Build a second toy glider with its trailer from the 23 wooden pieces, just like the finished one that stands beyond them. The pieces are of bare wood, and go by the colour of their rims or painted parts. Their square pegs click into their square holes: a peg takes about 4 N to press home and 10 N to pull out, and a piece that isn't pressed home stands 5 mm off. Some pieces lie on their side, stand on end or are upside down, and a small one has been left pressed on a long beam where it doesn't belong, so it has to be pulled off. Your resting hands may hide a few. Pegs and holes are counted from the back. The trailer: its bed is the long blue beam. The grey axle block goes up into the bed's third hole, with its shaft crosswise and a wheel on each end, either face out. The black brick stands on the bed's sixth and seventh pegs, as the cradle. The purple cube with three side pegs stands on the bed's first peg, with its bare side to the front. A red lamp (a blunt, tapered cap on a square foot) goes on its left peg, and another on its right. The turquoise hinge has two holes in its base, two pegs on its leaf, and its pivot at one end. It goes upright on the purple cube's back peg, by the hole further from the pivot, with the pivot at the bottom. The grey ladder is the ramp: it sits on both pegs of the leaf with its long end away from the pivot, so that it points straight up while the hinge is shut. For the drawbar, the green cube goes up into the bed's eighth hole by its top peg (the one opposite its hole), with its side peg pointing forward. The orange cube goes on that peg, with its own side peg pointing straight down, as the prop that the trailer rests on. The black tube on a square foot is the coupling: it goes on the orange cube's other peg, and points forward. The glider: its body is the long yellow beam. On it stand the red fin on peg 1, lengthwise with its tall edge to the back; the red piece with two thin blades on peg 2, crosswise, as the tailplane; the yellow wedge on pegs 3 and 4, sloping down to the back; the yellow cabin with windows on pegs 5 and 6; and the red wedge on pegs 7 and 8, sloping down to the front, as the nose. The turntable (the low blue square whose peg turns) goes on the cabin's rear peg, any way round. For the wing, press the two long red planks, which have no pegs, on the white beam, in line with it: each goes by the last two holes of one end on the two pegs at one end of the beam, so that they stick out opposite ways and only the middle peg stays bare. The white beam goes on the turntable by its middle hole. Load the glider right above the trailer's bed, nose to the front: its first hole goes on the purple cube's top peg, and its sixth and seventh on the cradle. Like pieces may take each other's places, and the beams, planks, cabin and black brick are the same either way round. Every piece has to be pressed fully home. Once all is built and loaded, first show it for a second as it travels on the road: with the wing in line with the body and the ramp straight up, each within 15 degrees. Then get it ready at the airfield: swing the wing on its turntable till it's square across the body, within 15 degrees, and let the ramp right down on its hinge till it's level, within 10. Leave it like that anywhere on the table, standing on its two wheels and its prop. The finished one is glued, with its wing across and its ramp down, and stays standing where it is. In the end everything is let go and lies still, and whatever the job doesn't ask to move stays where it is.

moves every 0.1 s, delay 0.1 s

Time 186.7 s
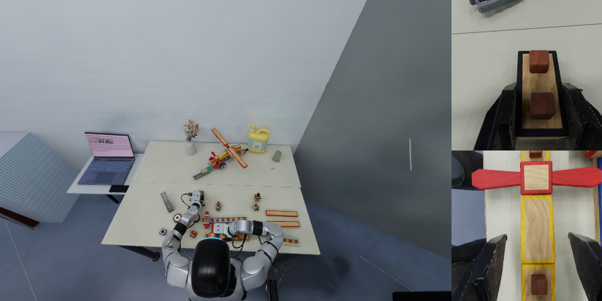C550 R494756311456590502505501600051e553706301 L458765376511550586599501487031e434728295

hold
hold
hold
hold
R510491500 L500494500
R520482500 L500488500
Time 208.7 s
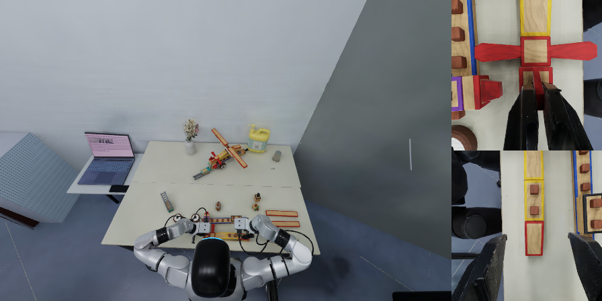C550 R519733310456590501505501600051e569685278 L472755313550587499496502400006e414703289

hold
L500501499
hold
L501501499
L501501500
L500502500
L500503500
L500503501
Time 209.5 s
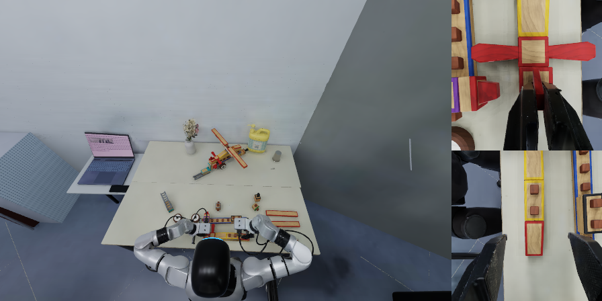C550 R519733310456590501505501600051e569685278 L472756312550587499496501400006e414703289

L500504502
L499505501
L499505501
L500500500
L500500500500500500495
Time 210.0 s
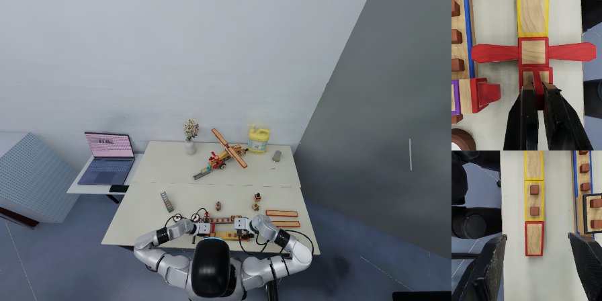C550 R519733310456590501505501600051e569685278 L472756313550587500496502400006e414703289

hold
hold
hold
hold
L499502500
L498505500499499501495
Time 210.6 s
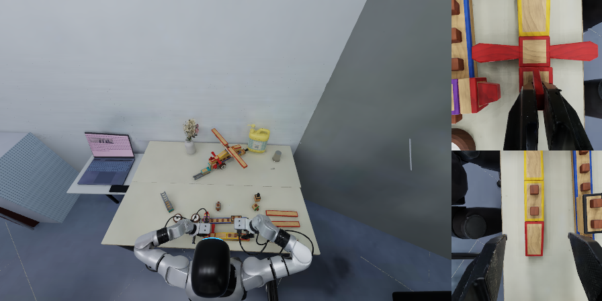C550 R519733310456590501505501600051e569685278 L473756313550587499495502400006e414703289

L498506500
L497507500
L497507499
L496508498499499502495
L495509497498499502495
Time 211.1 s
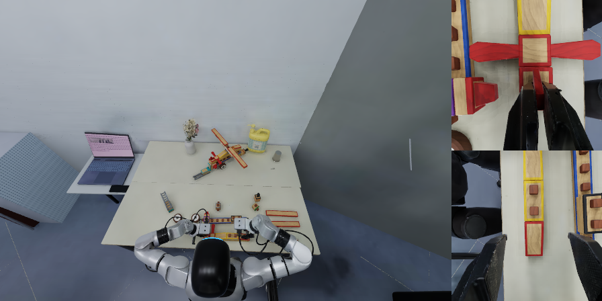C550 R519733310456590501505501600051e569685278 L472757312550586499495502400006e414704289

L494510496497498503495
L494510496497498503495
L493511496497498503495
L494511496497498503495
L494513495497499503496
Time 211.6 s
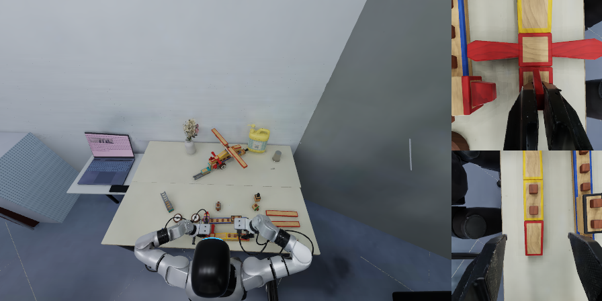C550 R519733310456590501505501600051e569685278 L472758312550586499495501400006e414704289

L500500500500500500496
L500500500
L499501499
L499502499
L498502500499499501521
L498502500499499501521
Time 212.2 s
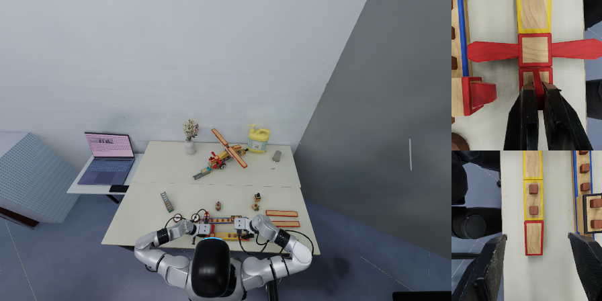C550 R519733310456590501505501600051e569685278 L472758312550586499495501400010e414704289

L499502499499499501516
hold
hold
hold
hold
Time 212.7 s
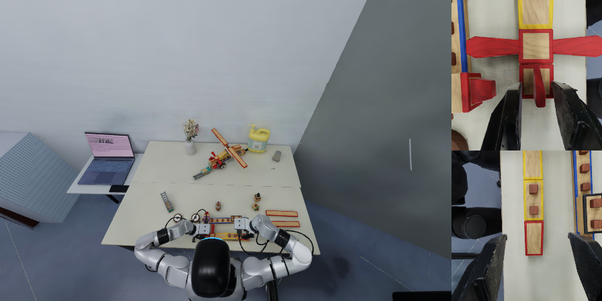C550 R519733310456590501505501600051e569685278 L472759312549587498496500400025e414703288

L498493500
L496485500
L492472501
L490463501
L478475501502503505527
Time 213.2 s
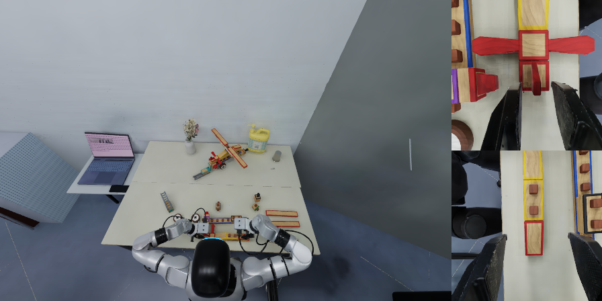C550 R519733310456590501505501600051e569685278 L469751312549587499496501400025e412700287

L468491501502505510527
L460502503504507515515
L456505504504507517500
L455506504504508517500
L455506504504508517500
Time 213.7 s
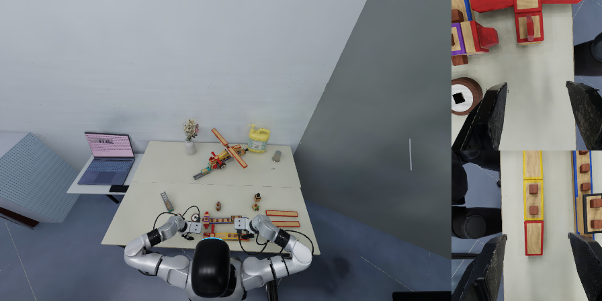C550 R519733310456590501505501600051e569685278 L454750313532595498486503401051e410692281

L455506505504508517500
L454505505504507518500
L453505504504507518500
L453505504504507518500
L453505504504507518500
